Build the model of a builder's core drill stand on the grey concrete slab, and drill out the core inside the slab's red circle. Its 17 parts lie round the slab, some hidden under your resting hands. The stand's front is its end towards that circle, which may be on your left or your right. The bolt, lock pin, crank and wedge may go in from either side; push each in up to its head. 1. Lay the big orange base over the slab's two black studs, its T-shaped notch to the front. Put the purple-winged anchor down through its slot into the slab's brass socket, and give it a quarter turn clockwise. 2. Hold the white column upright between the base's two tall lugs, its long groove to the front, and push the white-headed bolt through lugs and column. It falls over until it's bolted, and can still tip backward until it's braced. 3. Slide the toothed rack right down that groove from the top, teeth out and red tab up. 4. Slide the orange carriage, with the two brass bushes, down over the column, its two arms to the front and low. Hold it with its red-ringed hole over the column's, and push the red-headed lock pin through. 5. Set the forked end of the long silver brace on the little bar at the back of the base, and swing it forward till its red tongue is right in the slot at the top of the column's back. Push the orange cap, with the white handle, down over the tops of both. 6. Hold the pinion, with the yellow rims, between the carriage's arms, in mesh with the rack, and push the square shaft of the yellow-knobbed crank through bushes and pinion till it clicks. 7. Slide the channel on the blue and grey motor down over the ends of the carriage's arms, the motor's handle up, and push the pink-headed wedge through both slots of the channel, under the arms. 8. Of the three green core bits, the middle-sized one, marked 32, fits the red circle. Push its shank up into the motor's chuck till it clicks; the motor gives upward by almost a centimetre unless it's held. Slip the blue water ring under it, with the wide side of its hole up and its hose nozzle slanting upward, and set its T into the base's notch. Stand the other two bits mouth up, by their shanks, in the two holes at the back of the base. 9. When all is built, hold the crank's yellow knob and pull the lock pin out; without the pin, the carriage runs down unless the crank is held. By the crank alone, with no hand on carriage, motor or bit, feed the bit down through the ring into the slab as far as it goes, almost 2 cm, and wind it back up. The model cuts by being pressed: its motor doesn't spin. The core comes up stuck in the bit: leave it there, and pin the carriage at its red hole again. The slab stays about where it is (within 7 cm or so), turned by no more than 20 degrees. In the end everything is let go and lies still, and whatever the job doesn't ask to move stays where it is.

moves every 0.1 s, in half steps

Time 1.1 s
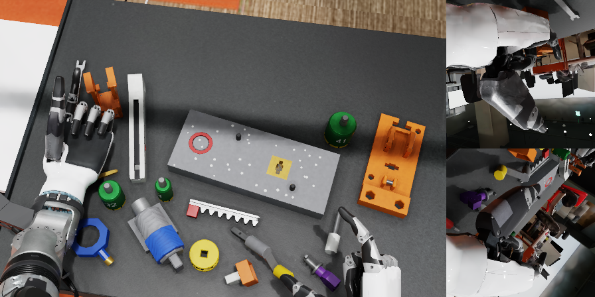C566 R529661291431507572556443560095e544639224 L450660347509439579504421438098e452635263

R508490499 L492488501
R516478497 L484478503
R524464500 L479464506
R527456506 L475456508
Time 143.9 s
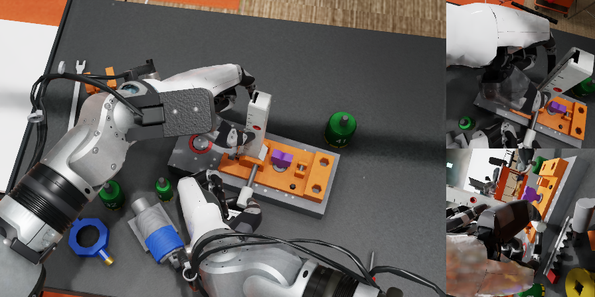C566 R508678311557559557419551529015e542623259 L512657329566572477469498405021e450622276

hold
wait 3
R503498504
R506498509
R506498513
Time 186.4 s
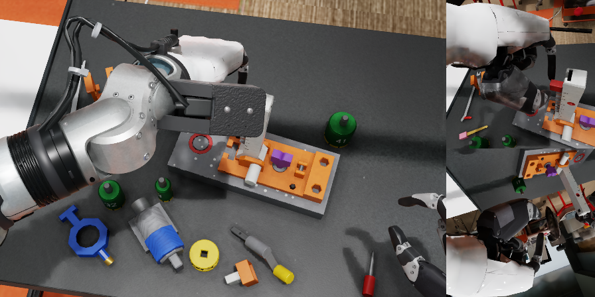C566 R547636292438541567516424562027e566612211 L506647331532594491471501404020e450601283

L490454504
L490450504
L498464500
L504478499
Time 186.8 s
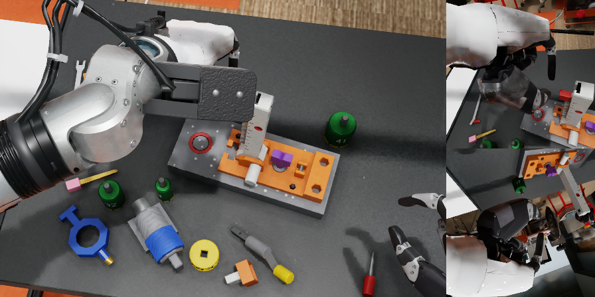C566 R547636292438541567516424562027e566612211 L503641331532595492471501404020e448597283

L508488499
L508488501
L508488501
L506488501
L506490499
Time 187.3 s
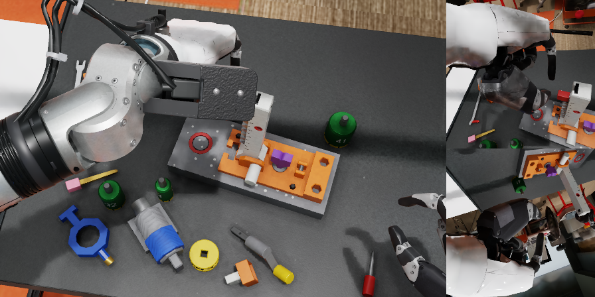C566 R547636292438541567516424562027e566612211 L504641331532594491471501404020e448597283

L504492499
L502496502
hold
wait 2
L489500506511508508500
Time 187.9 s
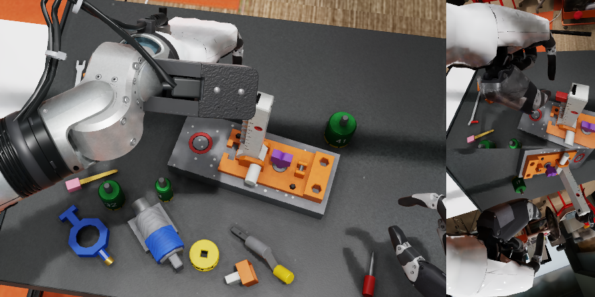C566 R547636292438541567516424562028e566612211 L504640331533594492470502405020e447597283

L476500514523516514500
L462510516532522523532
L460520515533524527532
L457530511529524530518
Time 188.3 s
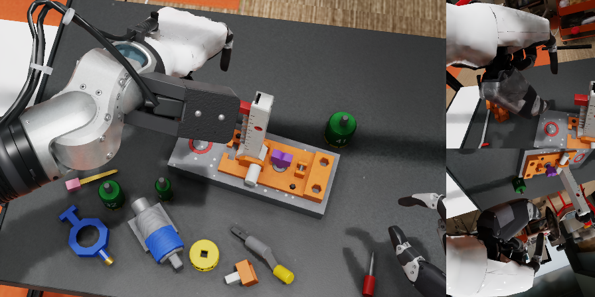C566 R547636292438541567516424562028e566612211 L498641334522598504459513410048e443596282

L457532509529524530505
L455532509529524530500
L455532509529524530500
L455532509530524532500
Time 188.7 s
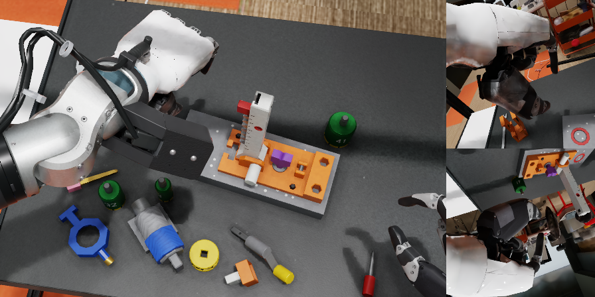C566 R547636292438541567516424562028e566612211 L491645336507598518444519420049e438597280

L453534510530524532500
L453534510530522532500
L453532510529522530500
L453530510529522530500
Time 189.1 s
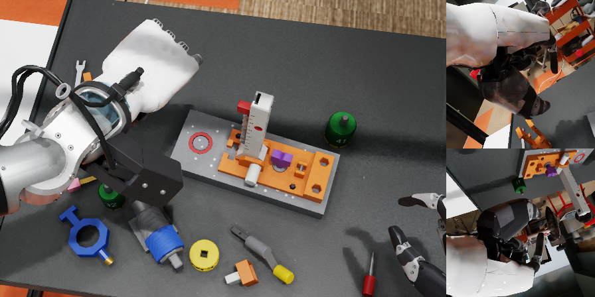C566 R547636292438541567516424562028e566612211 L483650337495594535430522432049e435598278

L453532510529524530500
L453532510528524532500
L453532508528524532500
L451532508528522532500
